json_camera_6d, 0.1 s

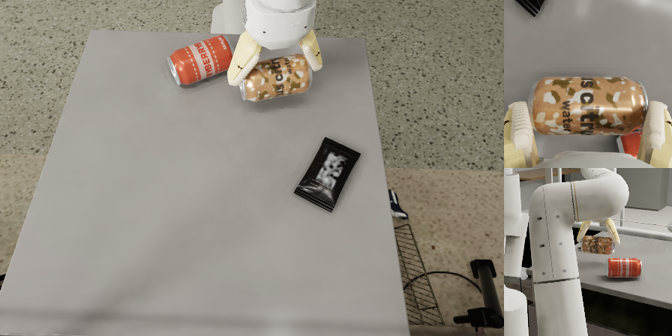R 39 -154 572, 0 45 89, -97 21 -11, 125. Camera 523, 1 -45 -89
{"arm": {"position": [0.039, -0.154, 0.572], "rotation": [0.232, 0.868, -0.438, -0.973, 0.205, -0.109], "gripper": 0.125}}

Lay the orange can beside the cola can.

{"arm": {"position": [0.001, -0.158, 0.573], "rotation": [0.292, 0.854, -0.430, -0.956, 0.259, -0.135], "gripper": 0.118}}
